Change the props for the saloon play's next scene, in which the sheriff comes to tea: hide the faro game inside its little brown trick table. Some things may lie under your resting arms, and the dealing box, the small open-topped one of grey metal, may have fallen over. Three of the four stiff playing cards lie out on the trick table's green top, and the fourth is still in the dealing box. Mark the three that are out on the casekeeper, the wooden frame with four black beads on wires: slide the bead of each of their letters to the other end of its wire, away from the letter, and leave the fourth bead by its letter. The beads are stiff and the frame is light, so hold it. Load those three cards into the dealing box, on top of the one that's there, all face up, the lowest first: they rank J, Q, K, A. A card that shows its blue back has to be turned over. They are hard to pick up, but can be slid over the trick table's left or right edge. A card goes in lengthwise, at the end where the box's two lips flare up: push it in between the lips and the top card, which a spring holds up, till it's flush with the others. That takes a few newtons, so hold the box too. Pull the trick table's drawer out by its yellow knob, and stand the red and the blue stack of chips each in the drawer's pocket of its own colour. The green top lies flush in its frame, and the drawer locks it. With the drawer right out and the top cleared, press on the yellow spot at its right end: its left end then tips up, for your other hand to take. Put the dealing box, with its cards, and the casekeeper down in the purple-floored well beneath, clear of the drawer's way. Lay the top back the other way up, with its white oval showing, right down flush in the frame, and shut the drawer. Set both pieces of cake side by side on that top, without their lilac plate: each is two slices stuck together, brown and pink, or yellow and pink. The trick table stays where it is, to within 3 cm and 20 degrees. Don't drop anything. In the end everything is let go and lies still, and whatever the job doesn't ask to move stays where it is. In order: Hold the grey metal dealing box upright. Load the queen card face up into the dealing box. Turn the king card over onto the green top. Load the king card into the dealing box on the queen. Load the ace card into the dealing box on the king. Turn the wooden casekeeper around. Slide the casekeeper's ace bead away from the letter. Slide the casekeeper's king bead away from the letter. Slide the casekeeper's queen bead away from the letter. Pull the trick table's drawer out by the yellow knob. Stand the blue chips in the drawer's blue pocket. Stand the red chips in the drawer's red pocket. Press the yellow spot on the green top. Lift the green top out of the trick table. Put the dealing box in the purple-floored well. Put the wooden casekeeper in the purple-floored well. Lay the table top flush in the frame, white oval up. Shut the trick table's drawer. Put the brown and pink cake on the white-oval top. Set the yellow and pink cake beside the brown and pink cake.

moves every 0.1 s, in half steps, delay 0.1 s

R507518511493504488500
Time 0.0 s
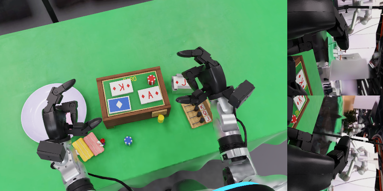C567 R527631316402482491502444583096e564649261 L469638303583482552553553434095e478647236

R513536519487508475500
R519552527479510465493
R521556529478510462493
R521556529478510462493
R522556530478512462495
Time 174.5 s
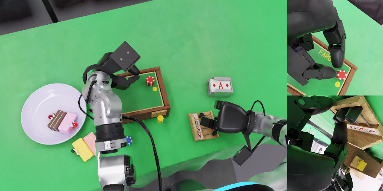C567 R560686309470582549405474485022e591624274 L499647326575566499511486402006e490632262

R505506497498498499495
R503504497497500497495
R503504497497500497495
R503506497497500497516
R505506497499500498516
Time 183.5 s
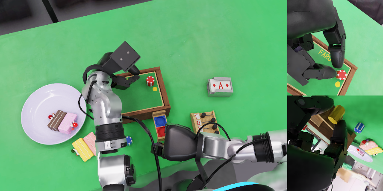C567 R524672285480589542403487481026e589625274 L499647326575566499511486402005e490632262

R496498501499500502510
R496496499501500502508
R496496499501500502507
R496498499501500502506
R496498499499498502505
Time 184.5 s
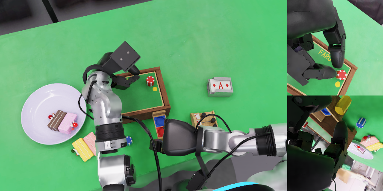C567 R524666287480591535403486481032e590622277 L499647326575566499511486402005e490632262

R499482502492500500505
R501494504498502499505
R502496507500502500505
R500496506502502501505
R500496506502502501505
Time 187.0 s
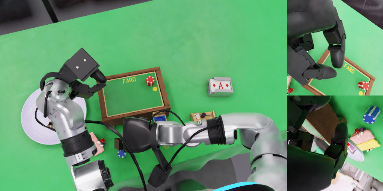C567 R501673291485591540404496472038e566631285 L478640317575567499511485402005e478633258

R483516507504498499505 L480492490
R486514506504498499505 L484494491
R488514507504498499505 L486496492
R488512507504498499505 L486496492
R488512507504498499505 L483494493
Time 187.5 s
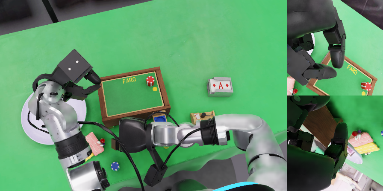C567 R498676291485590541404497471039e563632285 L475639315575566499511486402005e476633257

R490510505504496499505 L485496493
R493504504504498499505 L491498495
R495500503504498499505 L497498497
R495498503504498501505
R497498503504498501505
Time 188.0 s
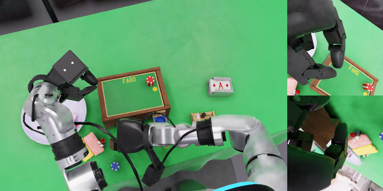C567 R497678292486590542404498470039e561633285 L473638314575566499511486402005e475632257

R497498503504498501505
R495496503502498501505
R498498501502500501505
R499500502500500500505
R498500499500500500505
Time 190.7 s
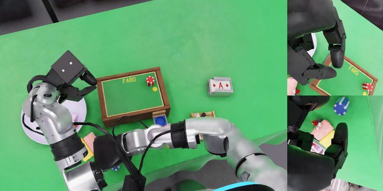C567 R487678273499600505408501461039e547633283 L473638314575566499511486402005e474632257

R496496499
R496498499
R497498497
R498496499
R498498499
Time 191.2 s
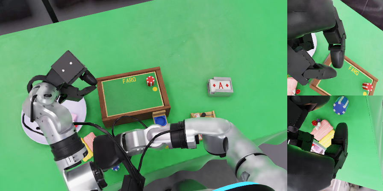C567 R486678273499600504408501462039e546633283 L473638314575566499511486402005e474632257

hold
hold
hold
R500512500
R500520500
R502526501
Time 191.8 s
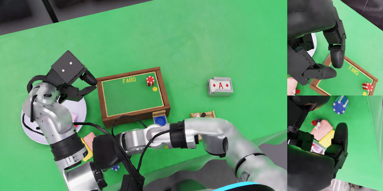C567 R486679273499600503407500462039e546634283 L473638314575566499511486402005e474632257

R505522497
R505520497
R505520497
R505524497
R506524495
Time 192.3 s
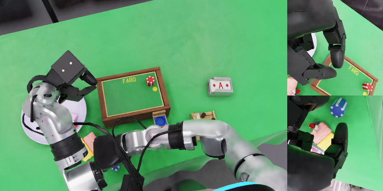C567 R486682273499600503407500463039e545634282 L473638314575566499511486402005e474632257

R506524495
R505518497
R505512497
R504508495
R504506495
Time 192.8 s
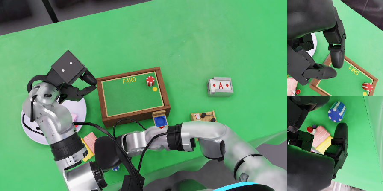C567 R486685273499600503407500463039e544635281 L473638314575566499511486402005e474632257

R504506495501496498468
R504506495501498498468
R503506497501498498478
R502504499500500500490
R502502499500500500492
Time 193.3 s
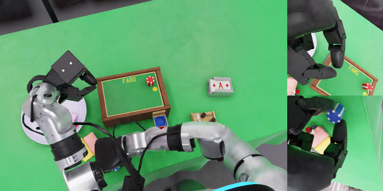C567 R486685273499600503408500462021e544635281 L473638314575566499511486402005e474632257

R502502499500500500493
R502502499500500500493
hold
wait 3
R504474501
R507448504
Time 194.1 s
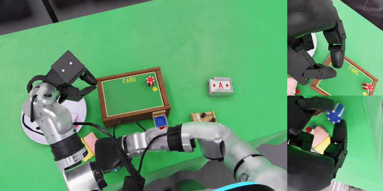C567 R487685273499600503408501461021e545635281 L473638314575566499511486402005e474632257

R519436520499502502490
R527434535498506506490
R537442544498506506490
R538446547500506506490
R538446547500506508490
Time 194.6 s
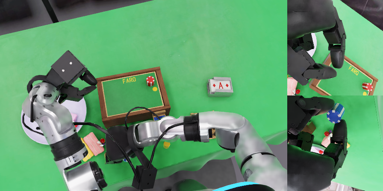C567 R496676279502600504407504465021e555632286 L473638314575566499511486402005e474632257

R541448550500506506490
R523458534500504506490
R521458534500504508490
R530456545500506508490
R542450556500508506490
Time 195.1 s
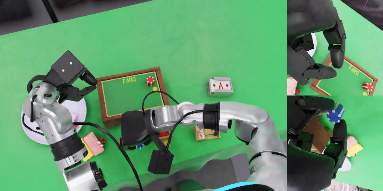C567 R506670287503600503405503469021e564627288 L473638314575566499511486402005e474632257

R522458538500504508490
R519460533500504508490
R520460537502504509490
R525460543502506507490
R518464537502506507490
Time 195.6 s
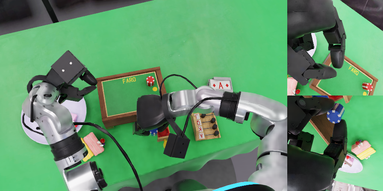C567 R515665295503600502404503472021e572621289 L473638314575566499511486402005e474632257

R513468533502506507490
R508470529502504509490
R503478526502504509490
R501486523502504507490
R501490523504504507490
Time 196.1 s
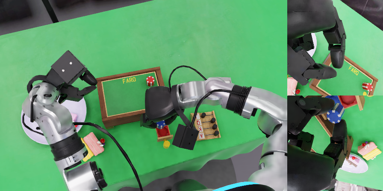C567 R519663299502600502404502474021e574619289 L473638314575566499511486402005e474632257

R503492524505506506490
R505494525505506506490
R504494522503504505490
R501492519503504505490
R497490516503504505490
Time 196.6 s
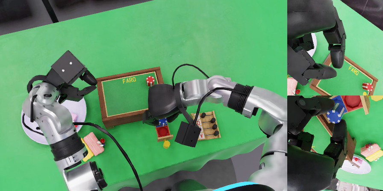C567 R521664301501600502403502475021e575619289 L473638314575566499511486402005e474632257

R494488513503502505490
R494488513
R495488511
R493486510503502505490
R495486511
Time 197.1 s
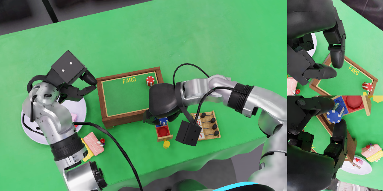C567 R521664302501600502403501475021e575619289 L473638314575566499511486402005e474632257

R495490509
R496494505
R499496502
hold
hold
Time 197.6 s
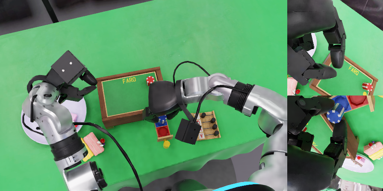C567 R520663303499600503403500476021e574619289 L473638314575566499511486402005e474632257

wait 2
R498504501
R498506501
R498518501
R499528502
R502530501
R506530500
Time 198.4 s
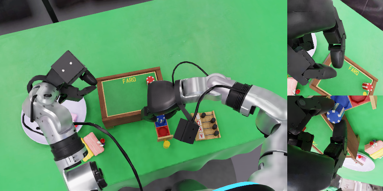C567 R519664304498600503403498476021e573619289 L473638314575566499511486402005e474632257

R505528497
R505528497
R506524495
R506524495
R506524495
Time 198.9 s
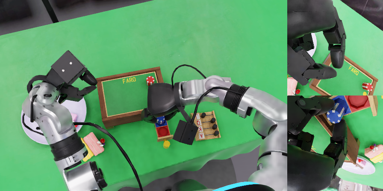C567 R519668304498600504403499476021e572621289 L473638314575566499511486402005e474632257

R505520497
R506516495
R504512495
R504510495
R504510495
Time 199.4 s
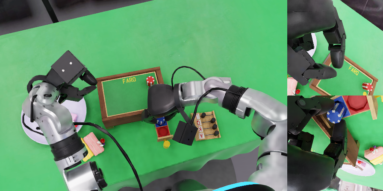C567 R519670304498600504403499476021e572622289 L473638314575566499511486402005e474632257

R504510495
R504508495
R503508497
hold
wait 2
R500498500500500500514
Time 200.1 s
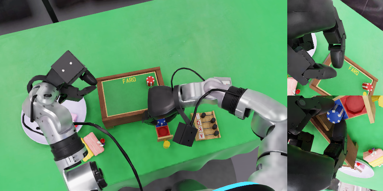C567 R520671303499600503403500476021e572622289 L473638314575566499511486402005e474632257

R500496500500500500505
R500496500500500500515
R500496500500500500514
R500496500500500500511
R500496500500500500508
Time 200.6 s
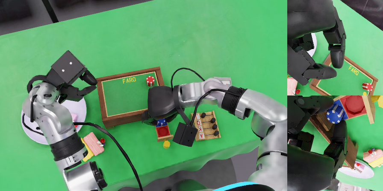C567 R520671303500600503403500476026e572622289 L473638314575566499511486402005e474632257

R500496500499500502507
R499496502499500502506
R498498501501500502506
R498498501502502501505
R498498501502502501505
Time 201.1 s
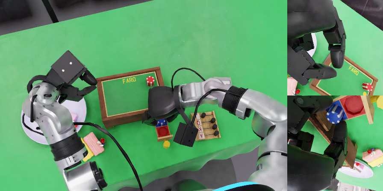C567 R520671303499600503403500476028e572622289 L473638314575566499511486402005e474632257

R500500500500500500505
R502502501500500500505
R502502501500500500505
R500500500500500500505
R500502500500500500505
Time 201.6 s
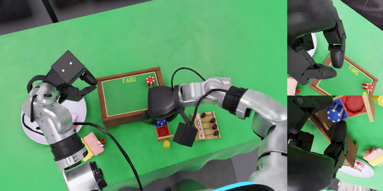C567 R520670303499600503403500476028e573622288 L473638314575566499511486402005e474632257

R500474506502514499508
R500448515506528500508
R493426517506538502510
R487420521507540504509
R482434539506542502510
R479448556508542502509
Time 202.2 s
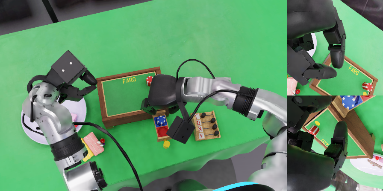C567 R520659307501600508400502498033e577619288 L473638314575566499511486402005e474632257

R476472572508540502509
R480490573506534502508
R486498569506528500507
R491500558507522498506
R495500536504514499505
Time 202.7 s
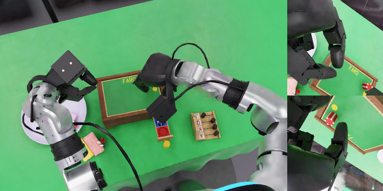C567 R515655320503599511403500523037e571618290 L473638314575566499511486402005e474632257

R495500530504510499506
R494498527504508499506
R491498529504508499506
R494498525505508497506
R496498522505506497505
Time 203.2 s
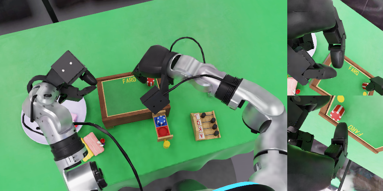C567 R513656325504599512405500531038e567618291 L473638314575566499511486402005e474632257

R496498522504506499505
R494498521504506499505
R494498521504506499505
R495496515504502499505
R499496510504500499505
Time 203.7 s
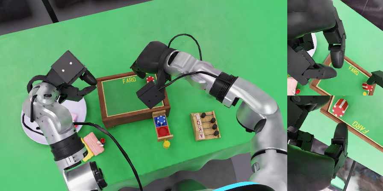C567 R512656329504599512407499536039e564618292 L473638314575566499511486402005e474632257

R499496504504498499505
R498496501504498499505
R498496501503498497505
R498496501502498499505
R499496502502500499505
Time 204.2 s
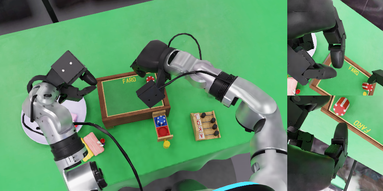C567 R512656330504599514407499536039e564618292 L473638314575566499511486402005e474632257

R499498502501500498505
R498498501501500498505
R498498499500500500505
R500500500500500500505
R500500500500500500505
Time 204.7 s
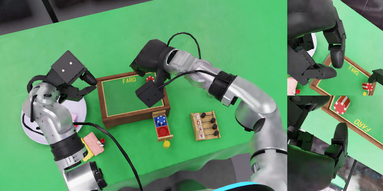C567 R512656330505599514407499536039e563618292 L473638314575566499511486402005e474632257

R500502500500500500505
R500512500
R500520500
R500526500
R500520500
R502518501
R502518501
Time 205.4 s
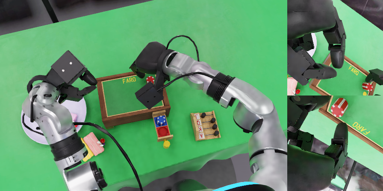C567 R512659330505599515407499536039e562619292 L473638314575566499511486402005e474632257

R501522498
R501522498
R501520498
R501514498
R501508498
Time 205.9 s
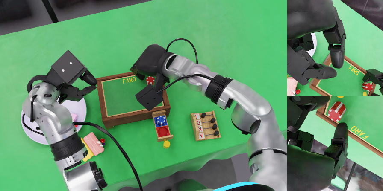C567 R512662330505599515407499536039e562620292 L473638314575566499511486402005e474632257

R501506498
R501506498
R501506498500500500468
R501506498500500500468
R501504498500500500478
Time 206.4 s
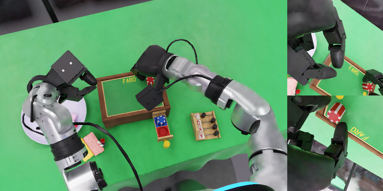C567 R512662330505599515407499536029e562621292 L473638314575566499511486402005e474632257

R498502499500500500491
R499502498500500500492
R500500500500500500492
hold
hold
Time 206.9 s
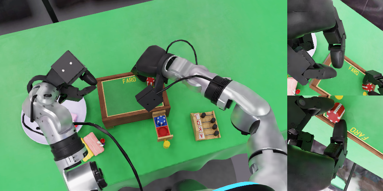C567 R512663330505599515407499536022e562621292 L473638314575566499511486402005e474632257

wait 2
R504474495
R503448490500498500490
R505454462500486500490
R506470437499478504490
R510484424501474504490
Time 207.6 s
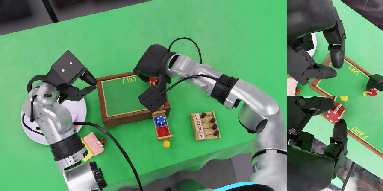C567 R514658327507599515405501532022e566619291 L473638314575566499511486402005e474632257

R508492419501474504490
R508494419501472502490
R511496420501472502490
R507494448503482503490
R507496450503482503490
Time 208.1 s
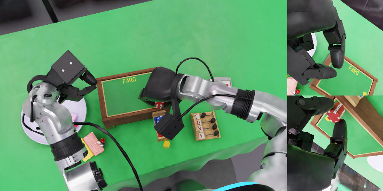C567 R518658310503599515401501513022e577620287 L473638314575566499511486402005e474632257

R507498450501482502490
R512500447501482502490
R506500452501484502490
R506500460501486502490
R503498476501492502490
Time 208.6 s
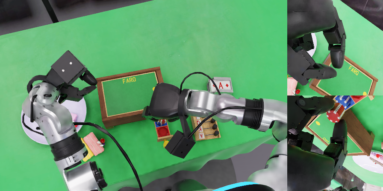C567 R521658300500599515400500501022e582620284 L473638314575566499511486402005e474632257

R503506484500494500490
R502512486
R503514489
R502514488499496502490
R502512488
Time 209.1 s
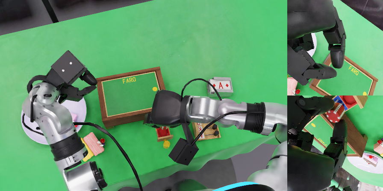C567 R521660296500599516400501498022e583620283 L473638314575566499511486402005e474632257

R502514488500496500490
R501512490
R500506492
R500504494
R499500496
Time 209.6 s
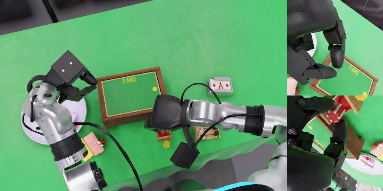C567 R522662295500599516400501496022e583621283 L473638314575566499511486402005e474632257

hold
hold
hold
hold
hold
hold
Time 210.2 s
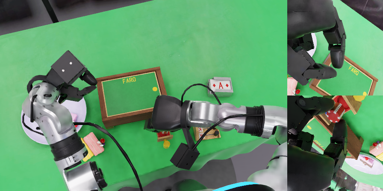C567 R522663294500599515400501495022e583621282 L473638314575566499511486402005e474632257

hold
R500504500
R498506499
R498518499
R499526502
R501528502
R502524501
R502522499
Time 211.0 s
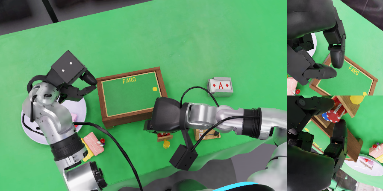C567 R521666294499599516400500496022e583623282 L473638314575566499511486402005e474632257

R502522501
R502516501
R501516498
R501518498
R502516499
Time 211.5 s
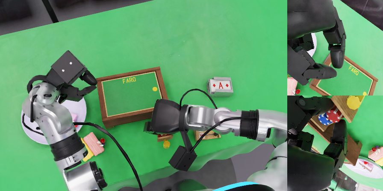C567 R521669295499599516400500496022e582624282 L473638314575566499511486402005e474632257

R502510499
R502506499
R502504499
R501504498
R501504498
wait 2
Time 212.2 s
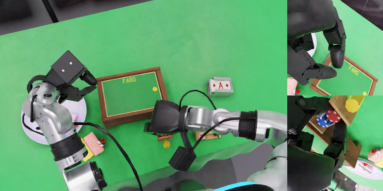C567 R522671295499599516400500496022e582625282 L473638314575566499511486402005e474632257

hold
R501500498500498500514
R501498498
R500498500500500500514
R500498500500500500510
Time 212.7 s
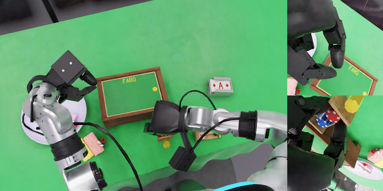C567 R522671294499599516400500495024e582625282 L473638314575566499511486402005e474632257

R499496502500500500509
R499496502500500500507
R499498502500500500506
R499498502502500501506
R499498502502500501506
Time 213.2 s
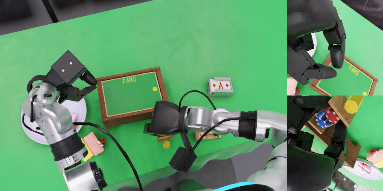C567 R522671294500599516400500495028e582625282 L473638314575566499511486402005e474632257

R499498502502500501506
R499498502499500502505
R499498502499500502505
R499498502500500500505
R501498502500502500505
R501500502500502500505
R500500500500502500505
R501502498500500500505
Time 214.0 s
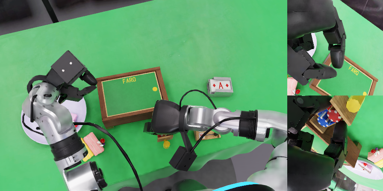C567 R522670295499599516400500495028e582625282 L473638314575566499511486402005e474632257

R501502498500500500505
R499502496500498500505
R499500498498500499505
R499500498498500499505
R501500498500500500505
R501500498500500500505
